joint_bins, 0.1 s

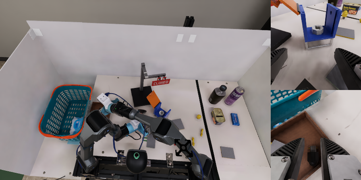R joints 59 141 -119 -10 31 15, 343 269 41, 41 55 -73, 80 -60 0, 32. L joints -46 110 -24 10 -61 -2, 277 -31 40, 57 -75 -34, -80 -60 0, 96. Camera -142 44 952, 57 2 -82, 6 -100 1

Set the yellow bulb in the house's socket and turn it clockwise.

128 119 135 128 130 129 84 128 128 128 128 128 128 255
